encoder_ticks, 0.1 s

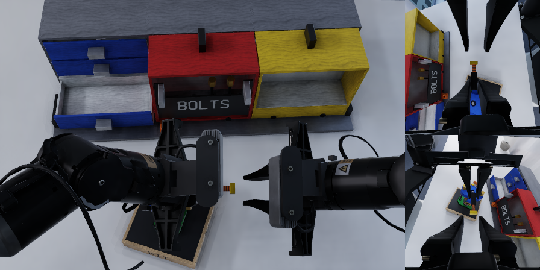R joints 28 70 -49 47 48 -95, 209 -50 209, 22 71 -67, 95 0 31, 27. L joints -43 75 -58 -22 43 64, 217 21 194, 25 -53 -81, -96 0 -29, 11. Camera -9 17 755, 48 0 -88, 1 -100 0
2370,2843,1485,2585,2598,972,27,1555,2906,1386,1798,2541,2774,11

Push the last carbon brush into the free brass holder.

2401,2867,1453,2530,2592,1032,27,1555,2906,1386,1797,2541,2774,5
